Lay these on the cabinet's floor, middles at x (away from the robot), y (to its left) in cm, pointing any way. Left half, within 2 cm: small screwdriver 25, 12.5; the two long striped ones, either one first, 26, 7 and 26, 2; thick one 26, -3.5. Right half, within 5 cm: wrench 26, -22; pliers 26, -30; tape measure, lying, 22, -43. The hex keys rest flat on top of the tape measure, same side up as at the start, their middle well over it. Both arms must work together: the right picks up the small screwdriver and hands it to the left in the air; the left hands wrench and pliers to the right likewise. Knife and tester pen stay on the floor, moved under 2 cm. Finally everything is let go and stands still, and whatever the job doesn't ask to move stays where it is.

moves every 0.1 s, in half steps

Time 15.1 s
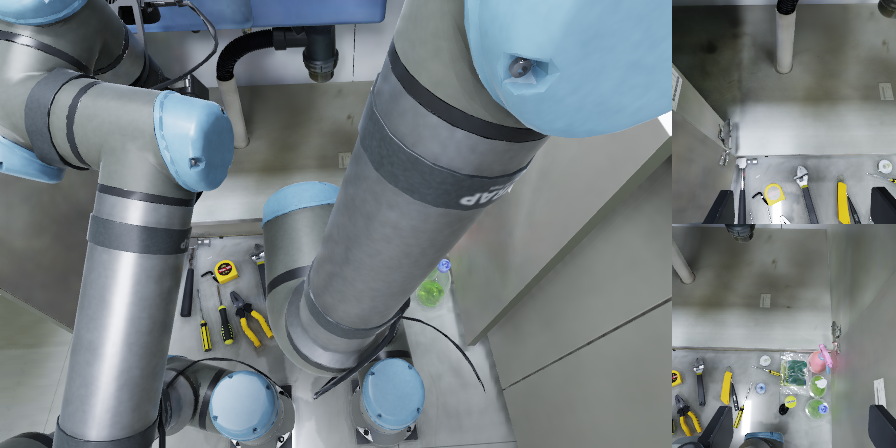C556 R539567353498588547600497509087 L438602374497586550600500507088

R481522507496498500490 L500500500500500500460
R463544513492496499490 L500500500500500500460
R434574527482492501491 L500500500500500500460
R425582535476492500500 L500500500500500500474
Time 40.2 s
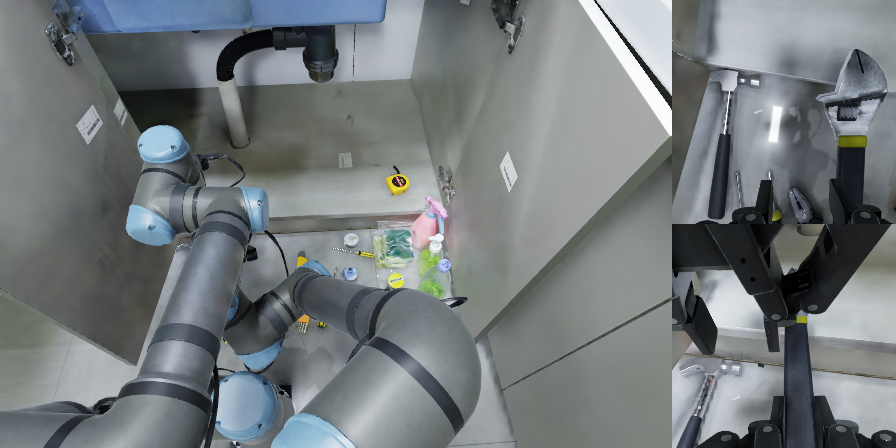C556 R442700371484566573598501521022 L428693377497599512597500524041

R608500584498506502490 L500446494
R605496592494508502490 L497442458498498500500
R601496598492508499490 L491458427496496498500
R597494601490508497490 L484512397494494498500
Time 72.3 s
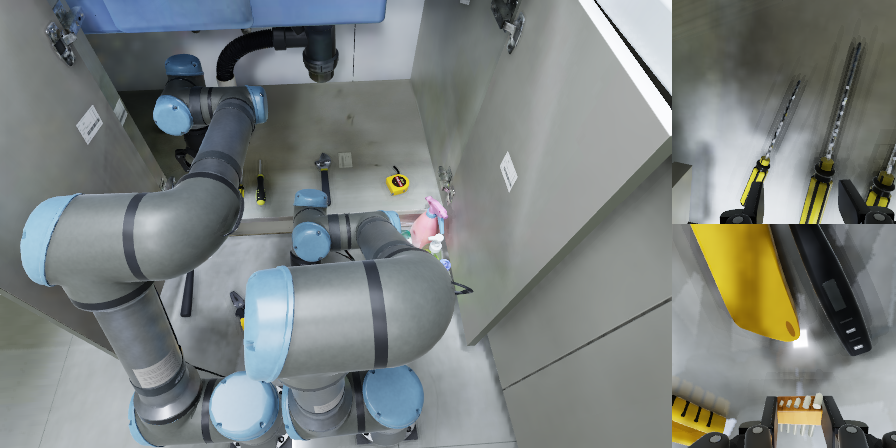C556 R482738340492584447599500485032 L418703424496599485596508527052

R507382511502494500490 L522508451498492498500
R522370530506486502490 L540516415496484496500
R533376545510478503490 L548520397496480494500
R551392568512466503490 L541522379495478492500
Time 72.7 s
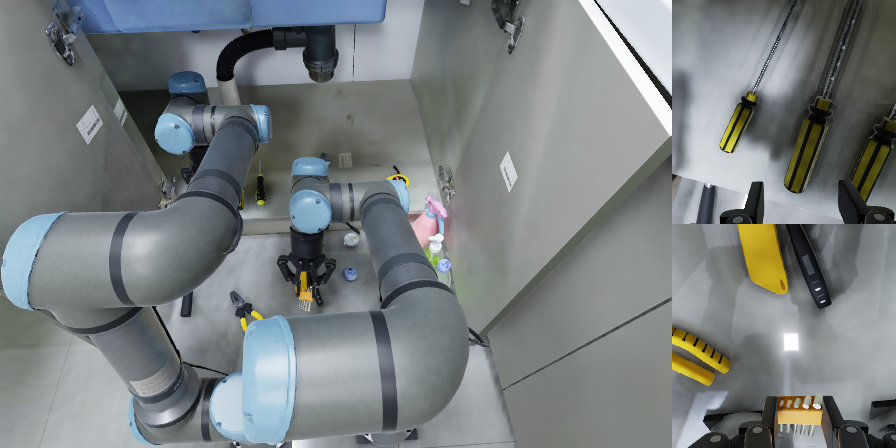C556 R486714346496587450600501495032 L425706409500598482593506536052

R560406581514460503490 L525524374495478490500
R573428598512452503490 L514530365495478490500
R577440604512448503490 L514536363495476492500
R582458610508444501490 L522542363496478494500
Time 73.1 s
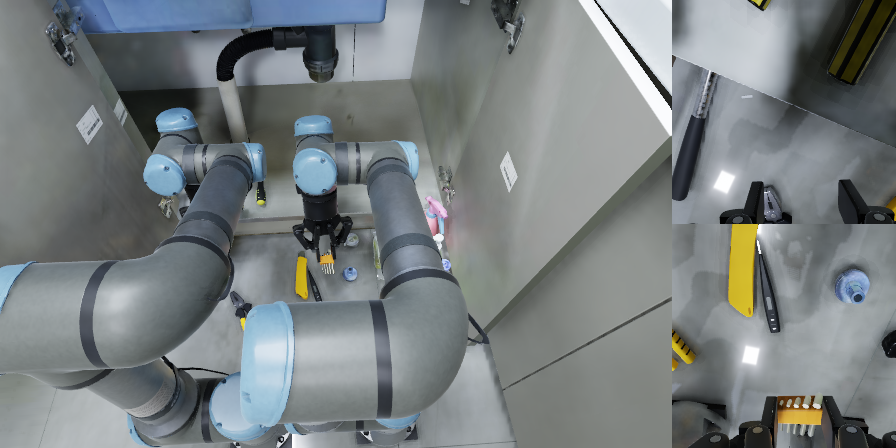C556 R499700364509590458597502526032 L429711384509597480587502549052

R582466610506444498490 L530546366496478494500
R586478615504442498490 L531554374496480494500
R586482615504442498490 L527562382494480494500
R588488617502442496490 L516566415494484496500
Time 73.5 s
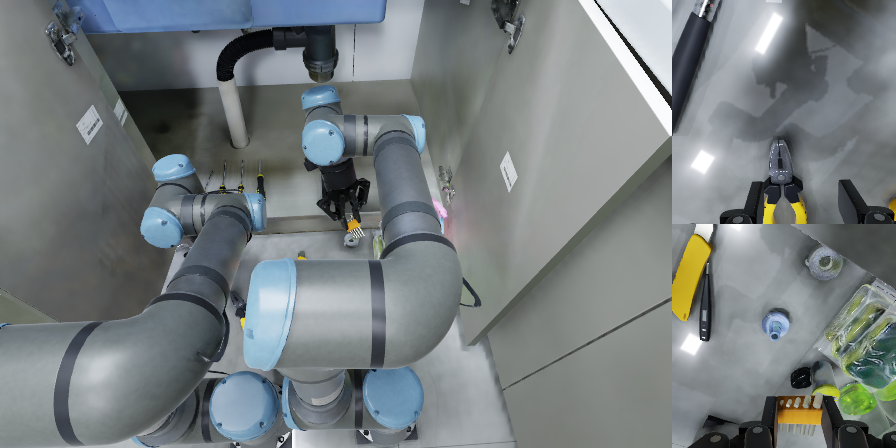C556 R515696385524591467581500559032 L434721362515596479580500560052

R586490615500442494490 L510562445496490498500
R586492615499440492490 L504538478
R588492615497440492490 L501520488
R588492615495442490490 L500506500
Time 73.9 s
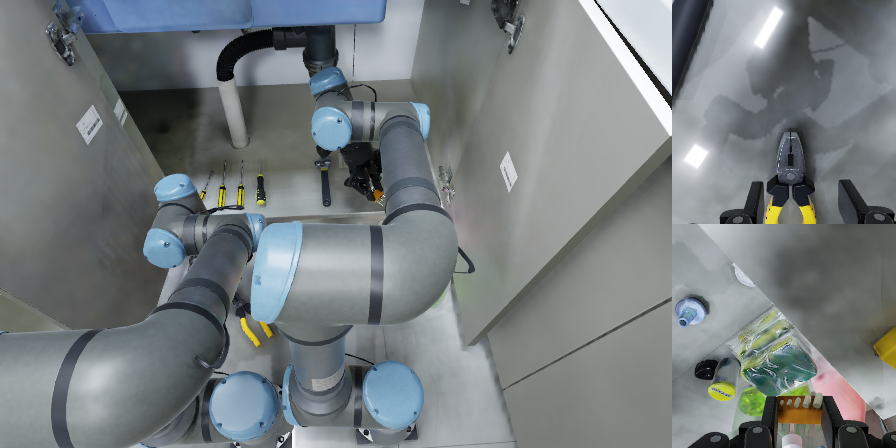C556 R530694406539589478553497585032 L435727357517596479578500562052

R588494615493444489490 L500506500
R582502608491446487490 L500504500
R577510604489450487490
R549528566493468491490
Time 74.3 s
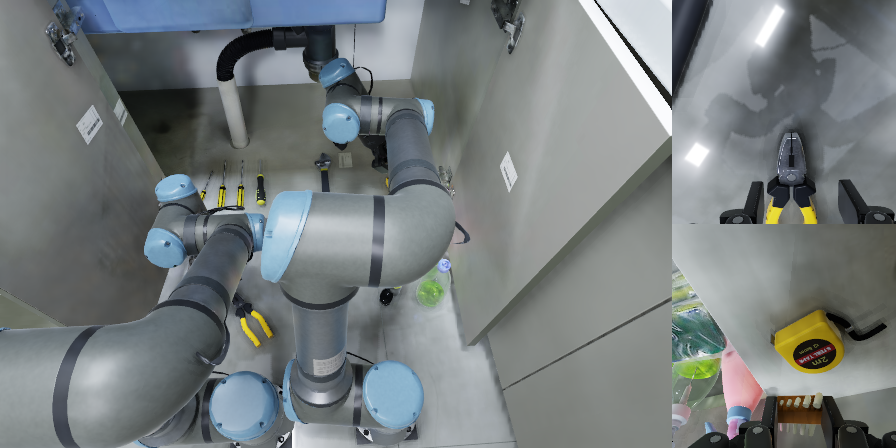C556 R545695425551585489523500597032 L435728357517596478578501562052

R524542532496486496490
R504534502
R502516502
hold
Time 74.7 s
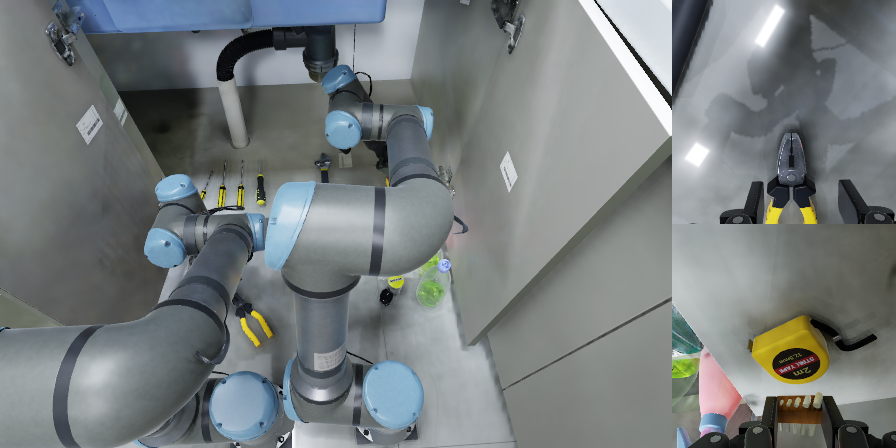C556 R547700427553584490519500598032 L435728357517596478578501562052

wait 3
R498508500
R496516500
R494526500
R496532498
R498528498
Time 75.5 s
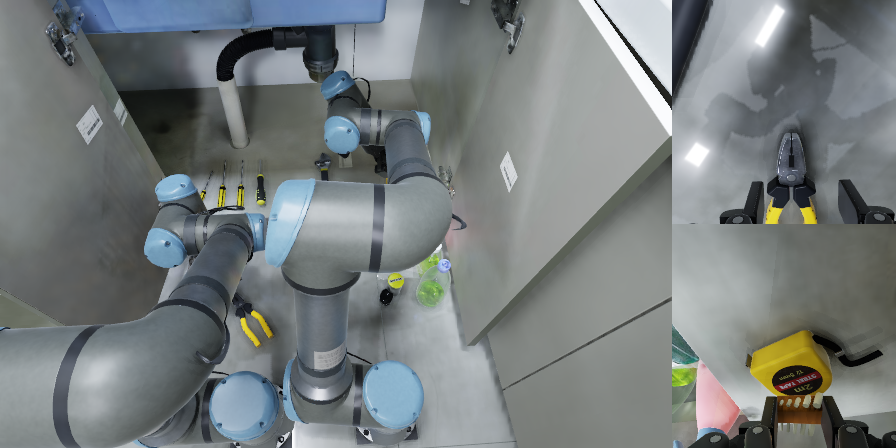C556 R546704427553584490519500598032 L435728357517596478578501562052

R498522498
R500514500
R500512500
R500508500
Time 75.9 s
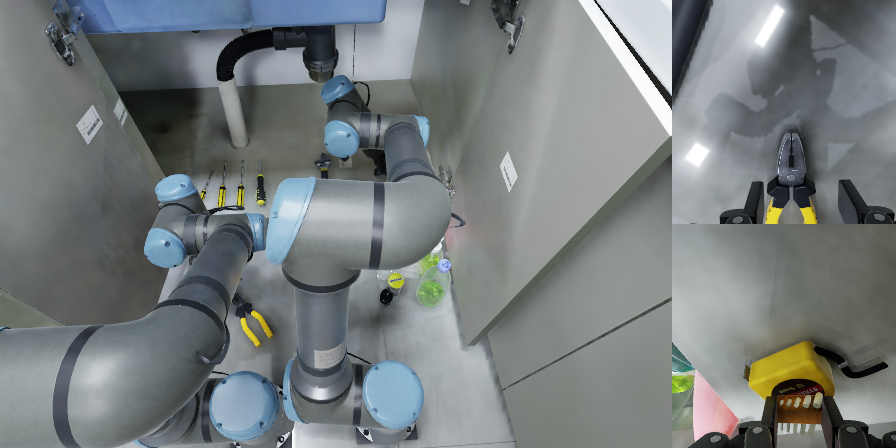C556 R546706427553584490519500598032 L435728357517596478578501562052

R500504498
hold
hold
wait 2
R500500500500498502516 L503516490
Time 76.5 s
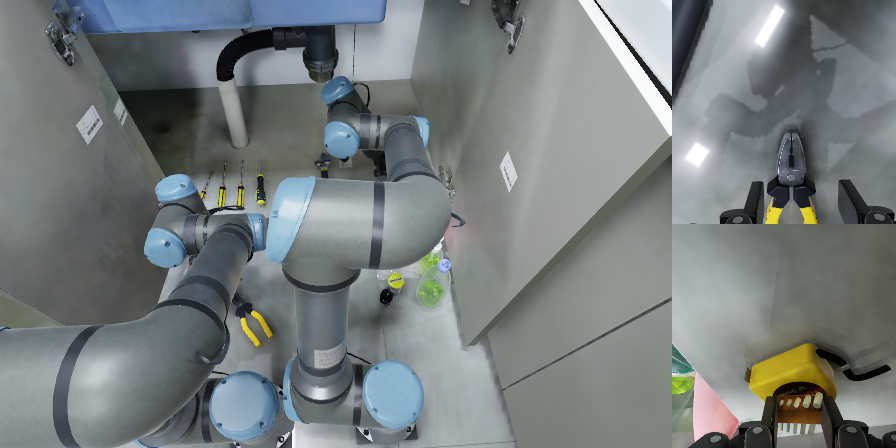C556 R546707427553584489519500598032 L435728357517596478578501562052

R500500500500498502516 L507532480
R500500500500498500516 L512560469
R500498500502500500511 L516574469
R500468500 L514568475
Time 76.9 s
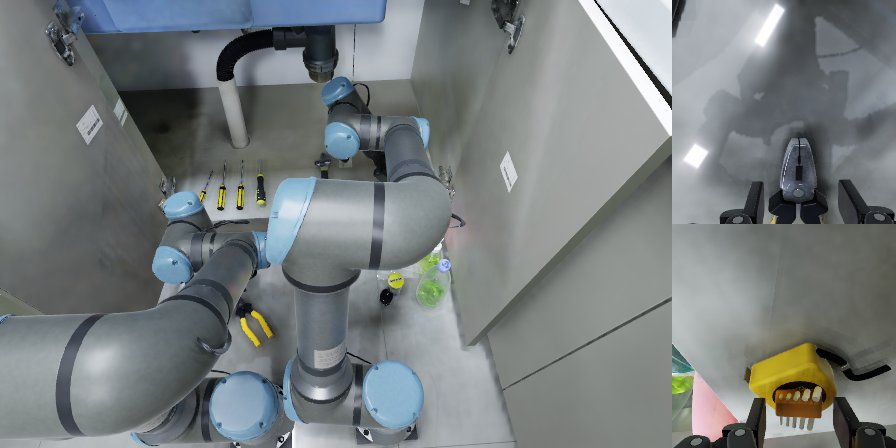C556 R546707427552585490518500598048 L436737353517596478578501562052

R498440500 L511552485
R454434497509500515540 L505526492
R408450491520500530540 L502512496
R367490486529500544540 L500500498500500498460
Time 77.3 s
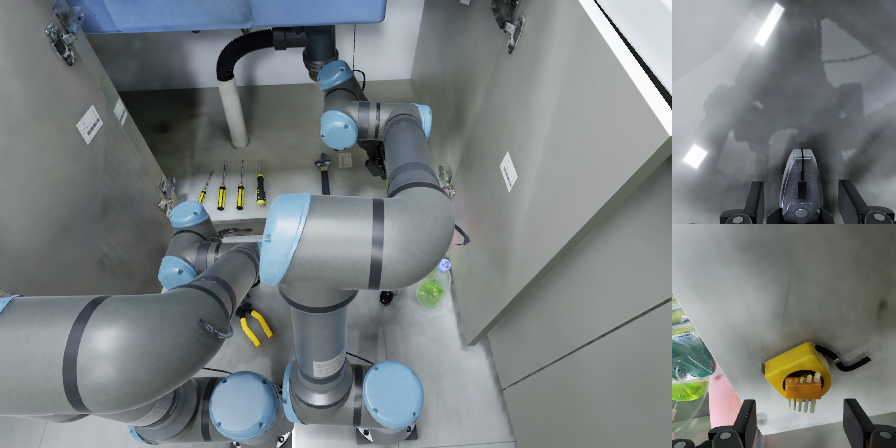C556 R535697426542591497519495598066 L438743351517596478578501562052

R359520484531500546527 L500500498500500498460
R379538487525500540515 L500500498500500500460
R405532489520500532500 L500500498500500500465
R452518496511500517500 L500500498500500500471
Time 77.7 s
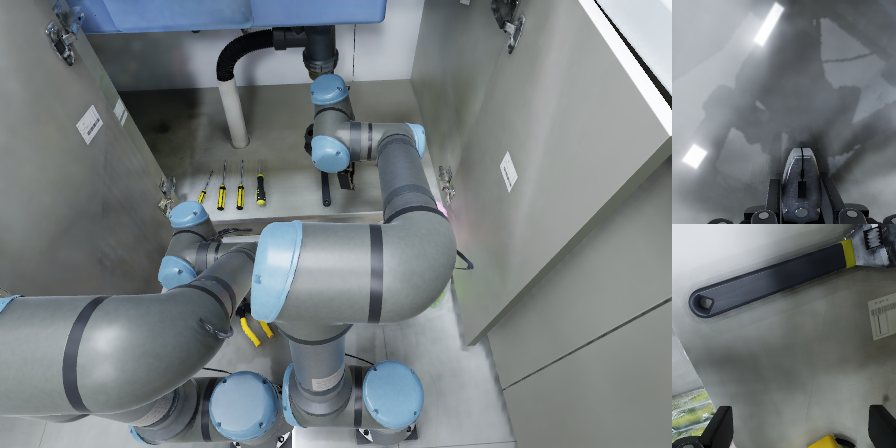C556 R515702424519598511522485596087 L438743351517596478578500562029

R480506499506500506500 L500500498500500500471
L500500498500500500471
hold
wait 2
R484500479499500510500 L500470498
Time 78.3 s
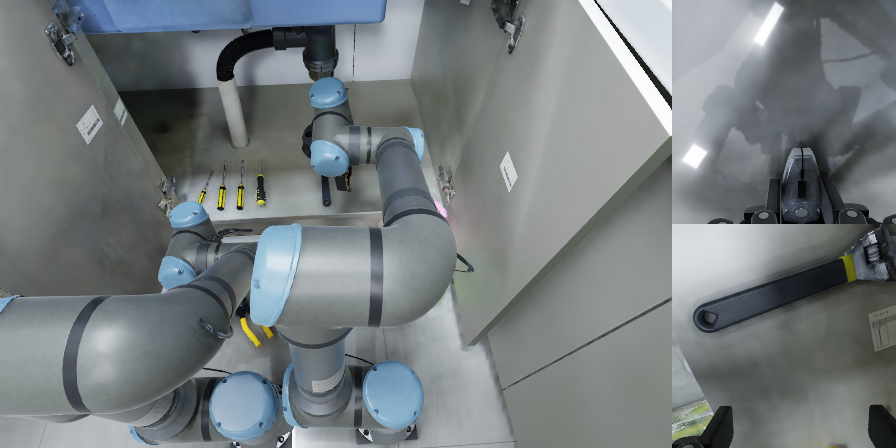C556 R514702424517598513522484596087 L438743351517596478578501562029

R467500459501498518500 L500440498
R441500429502498530500 L504400526506486506490
R428500416503498536500 L508386551509472515490
R419502408503498544500 L514390583512452525490
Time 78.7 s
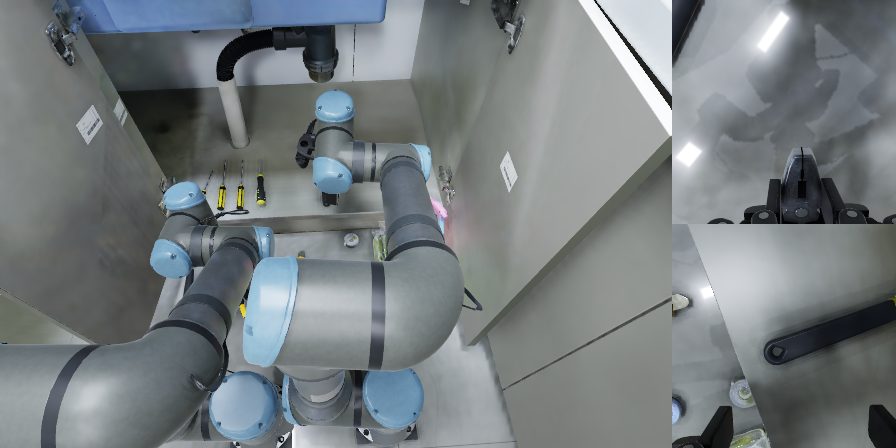C556 R503702411498599514524487596087 L439726356513597482571503571029

R416506410501496546500 L515408597516444529490
R410516413502496548500 L518430606520436530490
R404526415503496546500 L518438606522436526490
R400528412505498544500 L516452587521446520490
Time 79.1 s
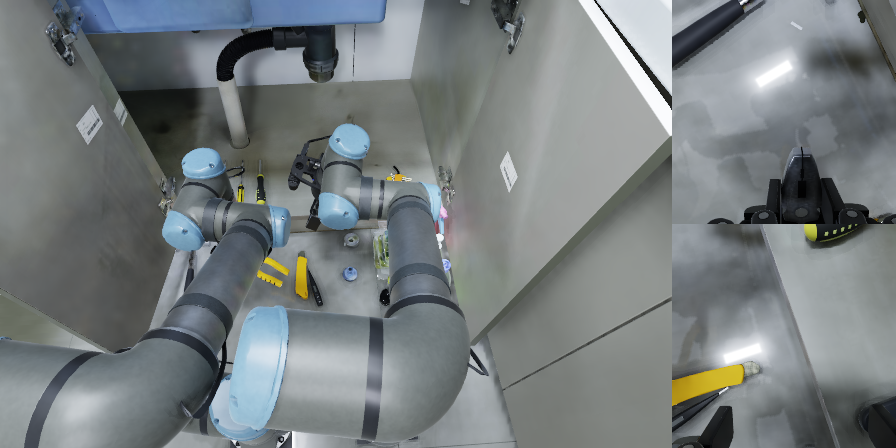C556 R486706395468594515525493597087 L442714375500600496537504593029

R400524410505498542500 L511462571517458515490
R410510409501498538500 L505484534507480509490
R418500410497498534500 L503492516504492502490
R438502437497498520500
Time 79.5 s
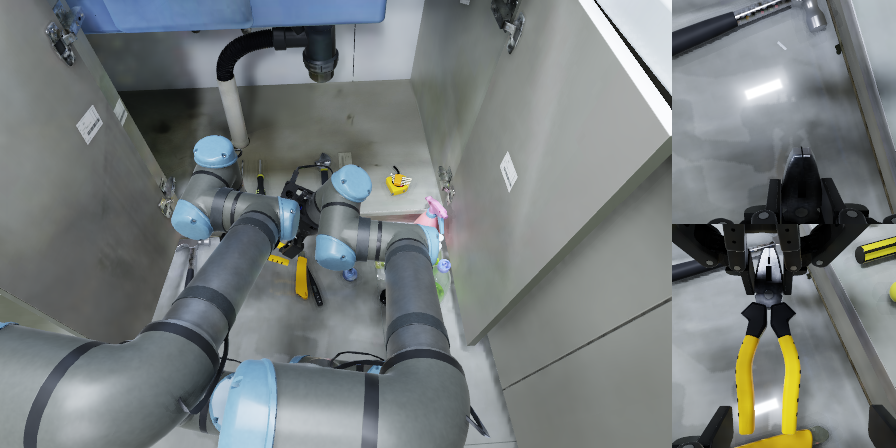C556 R470708378447584515525498597087 L443710381495600501524500597029

R453514462497498512500
R477514490
R490508495
hold
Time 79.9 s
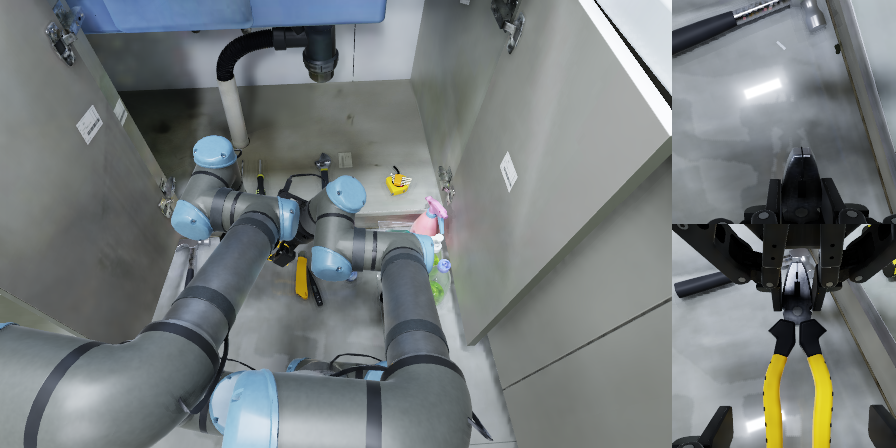C556 R465709375445582514524500597087 L443710381495600501524500597029

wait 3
R492512501
R484524503
R474538504500502500500
R471544506
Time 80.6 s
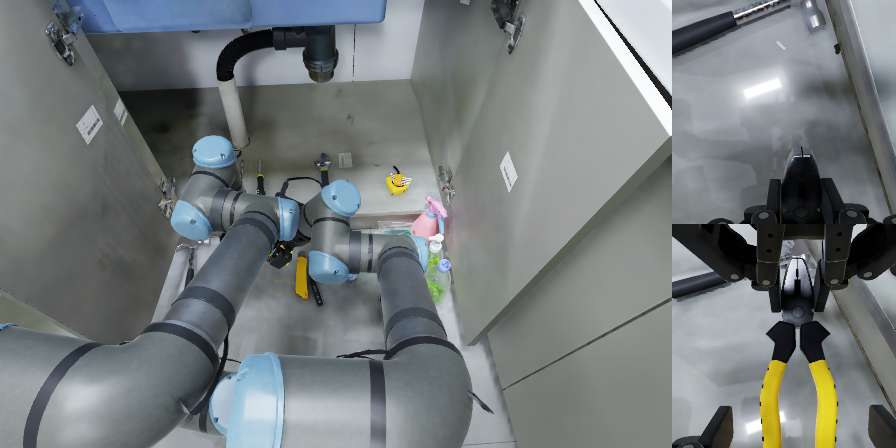C556 R463713376444582514524500597087 L443710381495600501524500597029

R475540506
R482530505
R492514501
R496506500
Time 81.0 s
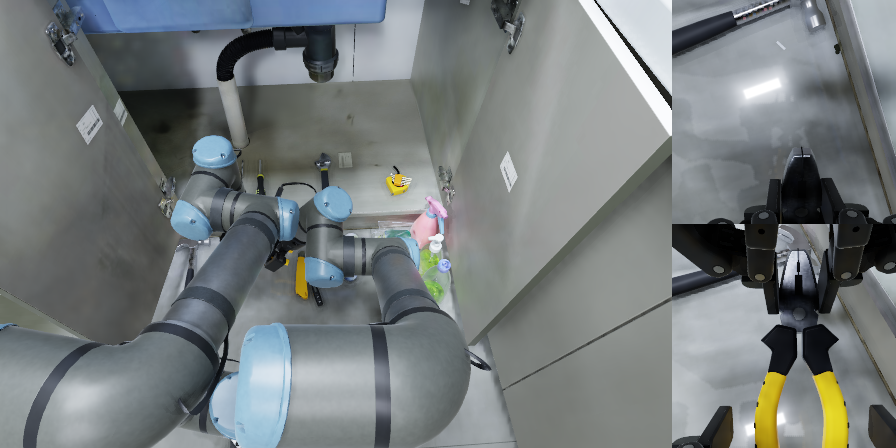C556 R459719377445582514525500597087 L443710381495600501524500597029

R500502498500500500460
R500500500500500500460
R500500500500500500460
R500500500500500500460
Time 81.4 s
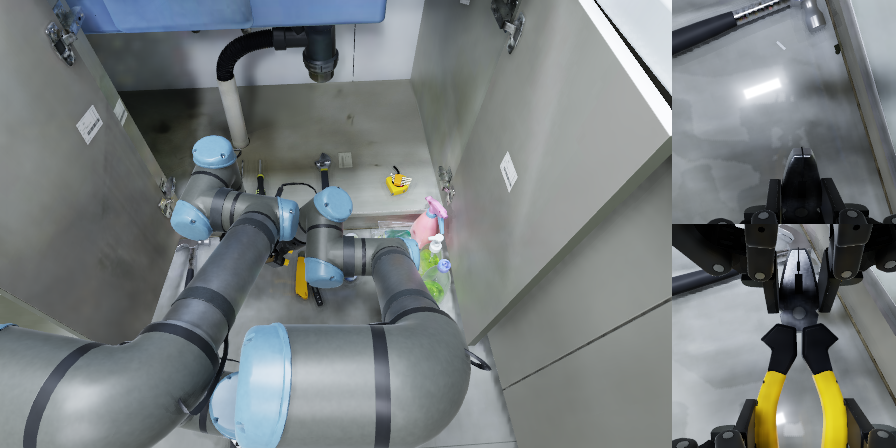C556 R459719377445582514525500597058 L443710381495600501524500597029

R500500500500500500460
R500500500500500500460
R500500500500500500460 L500500500500500500520
L500500500500500500520
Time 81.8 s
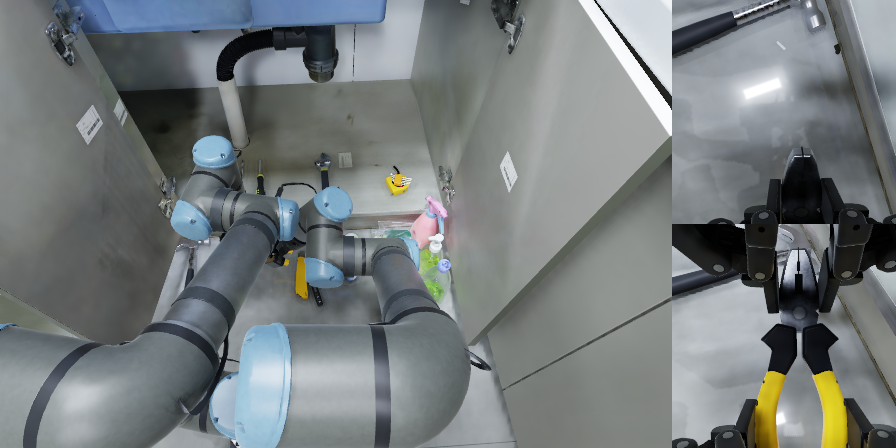C556 R459719377445582514525500597058 L443710381495600502524500597032

L500500500500500500520
L500500500500500500514
R516514503498504498490 L500482500
R532528506496508496490 L502464500
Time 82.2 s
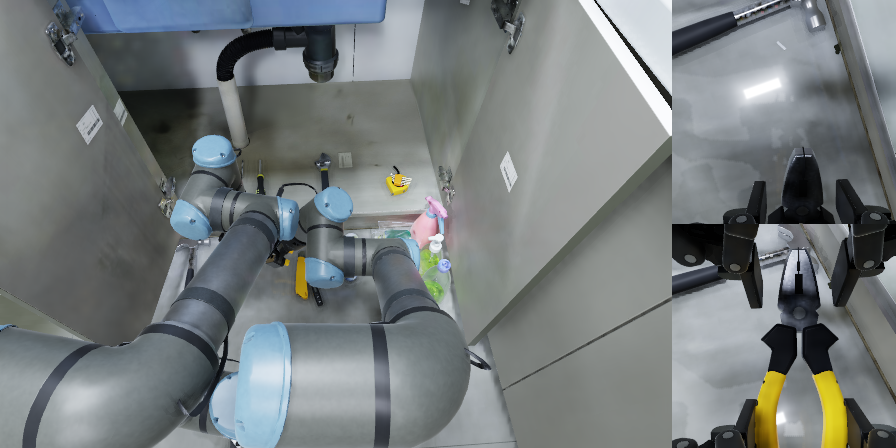C556 R460720377445582514526500597058 L443709381495600501524500597049

R566498527491528491490 L504440500
R587458545485544487490 L504428498
R603428566481558485490 L504436500500500500511
R601432572479560482490 L502452502498498500511
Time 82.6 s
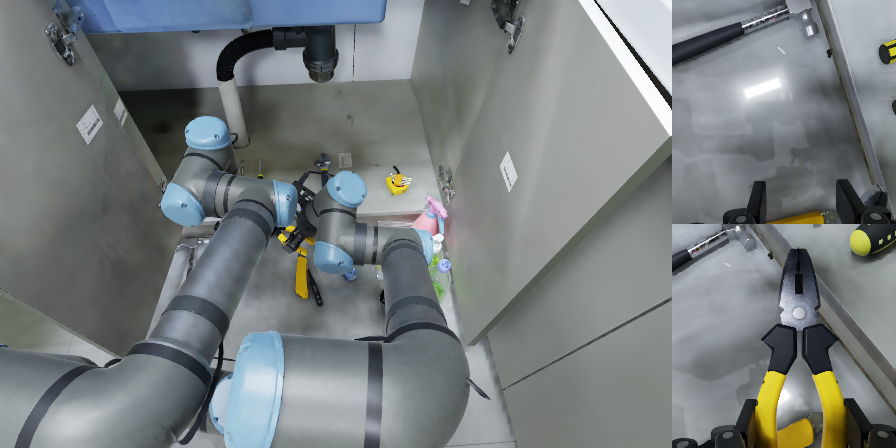C556 R474715384455587519547506588058 L443698381495600502524500597049

R600448590481562483490 L502480502498498500511
R599460602481564483490 L500490500
R598476612485566485490
R598478614487568485490
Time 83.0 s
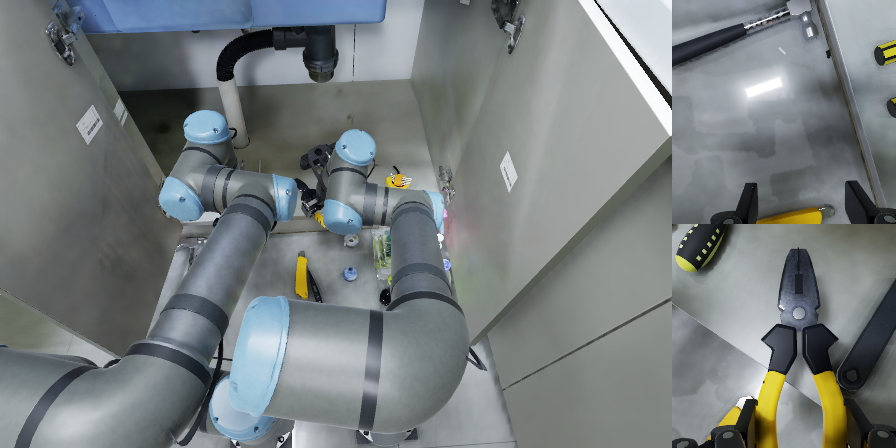C556 R494706404475594523582508556058 L443695381495600501524500597060

R598484614491568487490
R600486612493568487490
R595508601497562490490
R588528591501558488490
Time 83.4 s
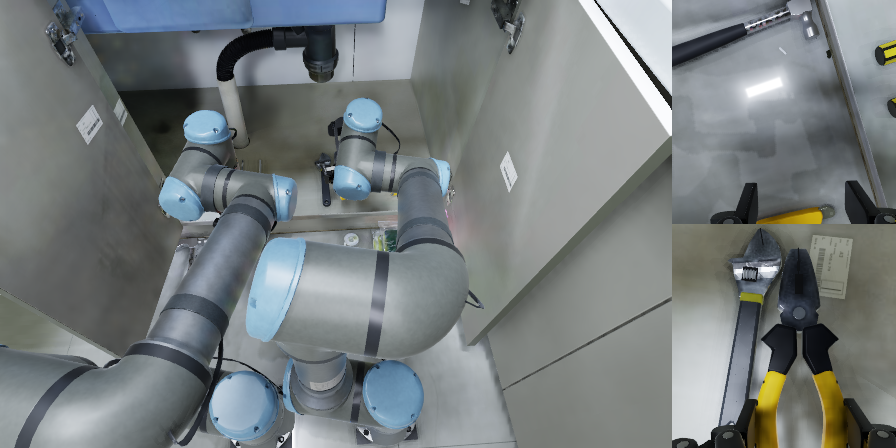C556 R511706423493596526598502518058 L443695381495600501523500597060

R552548554503534492490
R522550524502516496490
R502538500
R500524500
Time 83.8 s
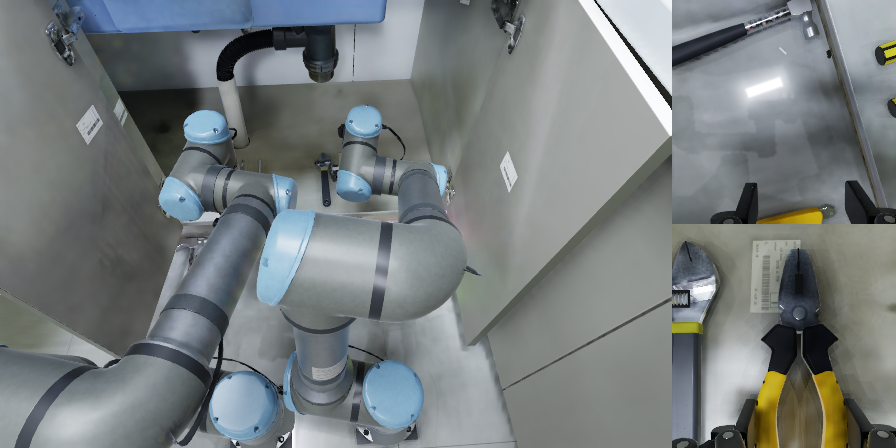C556 R516714428498596527600500507058 L443695381495600501524500597060

R502508500
R502504500
hold
hold
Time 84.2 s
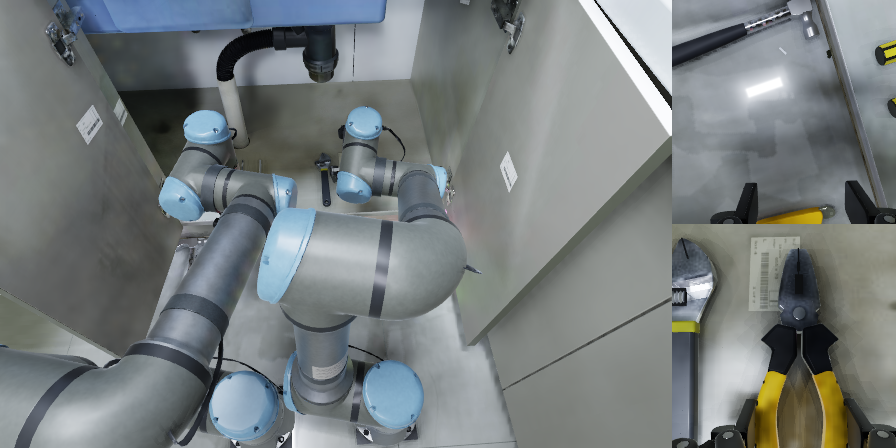C556 R516714428498596527600500507058 L443695381495600501524500597060

R500500500500500500516
R500500500500500500516
R500472496500500500516
R501442490500500500513
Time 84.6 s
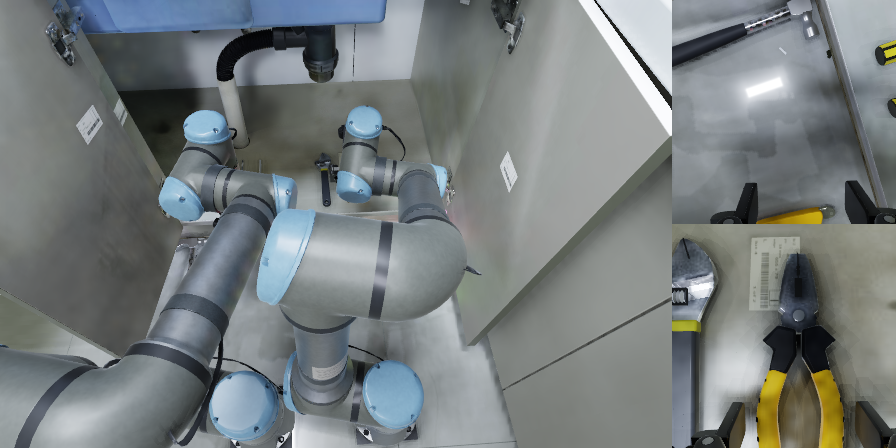C556 R516712427498596527600500507074 L443695381495600501524500597060

R504414452500500500486
R506408416500500500486
R507422406500500500486
R506440422
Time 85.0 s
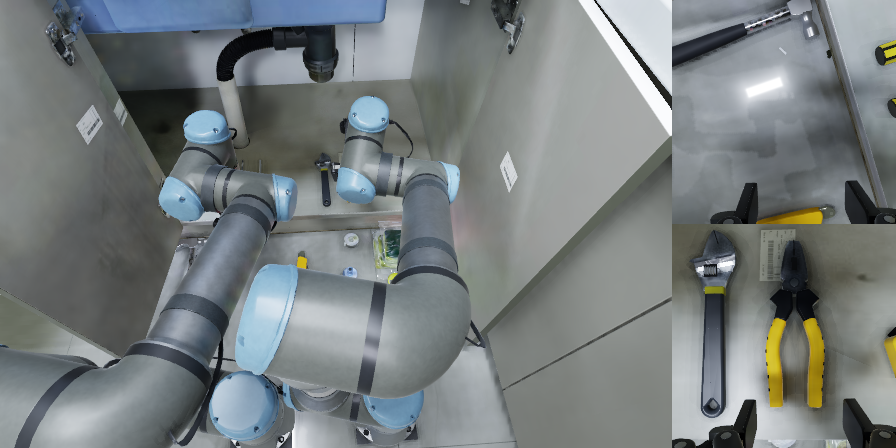C556 R517698416498596527600500507060 L443695381495600501524500597060

R503470458
R501488480
hold
hold
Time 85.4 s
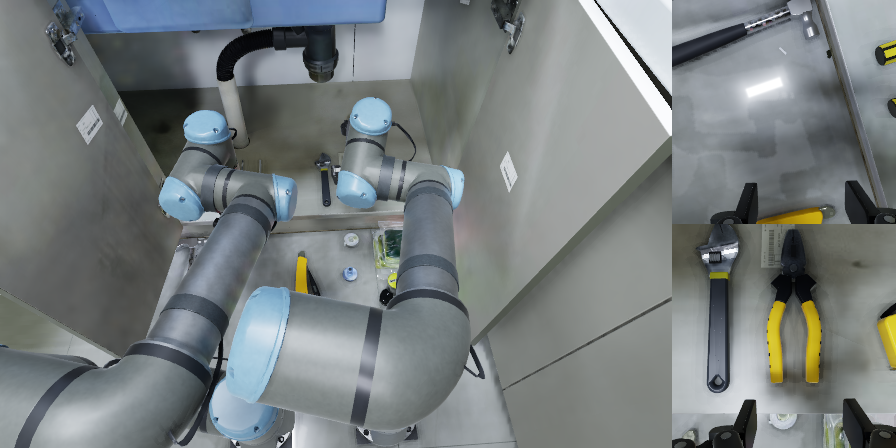C556 R517695411498596527600500507060 L443695381495600501524500597060

hold
hold
hold
hold
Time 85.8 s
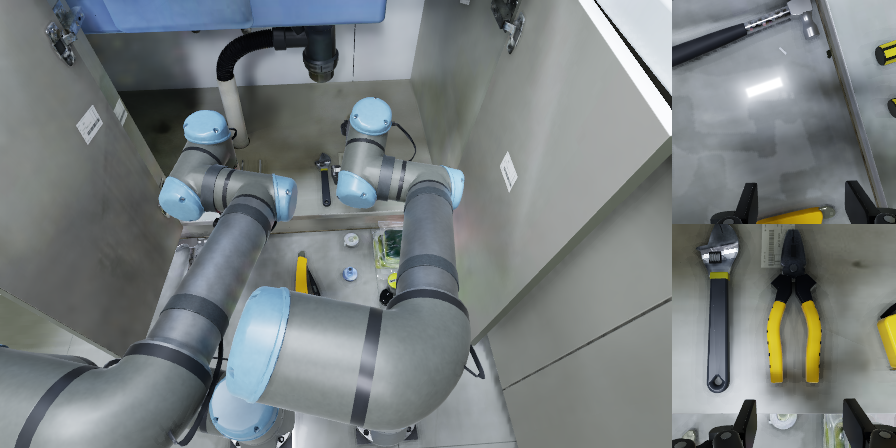C556 R517695411498596527600500507060 L443695381495600501524500597060

hold
hold
hold
hold
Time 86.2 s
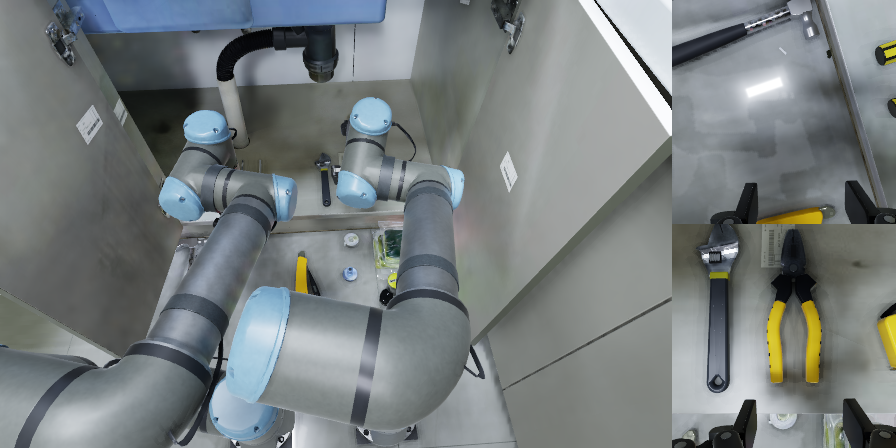C556 R517695411498596527600500507060 L443695381495600501524500597060

hold
hold
hold
hold
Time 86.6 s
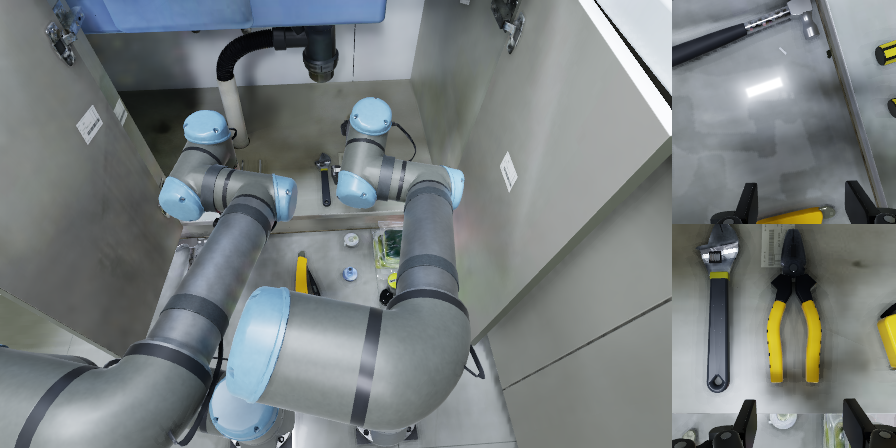C556 R517695411498596527600500507060 L443695381495600501524500597060

done
